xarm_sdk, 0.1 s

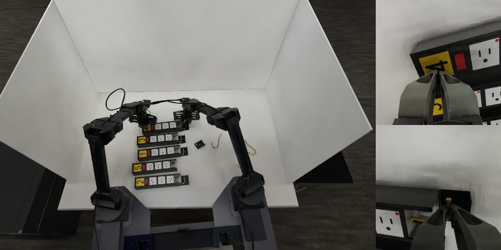R 447 -50 24, -1 19 -98, 1 -98 -19, 3. L 426 171 56, -3 0 -100, -25 -97 0, 0. Camera -155 -35 1071, 49 -3 -87, -10 -99 -2
right.set_servo_cartesian([446.9, -50.4, 24.2, -169.3, 0.6, 0.5])
right.set_gripper_position(40)
left.set_servo_cartesian([426.0, 171.1, 56.4, 179.7, 1.8, -14.6])
left.set_gripper_position(0)

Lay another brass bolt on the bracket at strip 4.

right.set_servo_cartesian([443.6, -52.4, 10.6, -169.4, 1.1, 0.8])
right.set_gripper_position(0)
left.set_servo_cartesian([427.8, 170.3, 55.4, 179.7, 1.2, -14.6])
